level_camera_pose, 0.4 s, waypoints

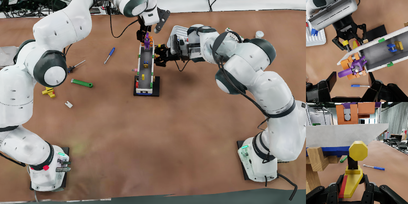R -16 1082 795, -97 22 1, 1 1 100, 48. L -34 922 808, -3 100 6, -42 4 -90, 72. Camera 1221, 0 90 43, 100 0 0
R496771449403522501501501600048 L491731452497600506458504410072

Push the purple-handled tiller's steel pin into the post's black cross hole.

R496770449402522501502501600008 L493731454499600501492501400072
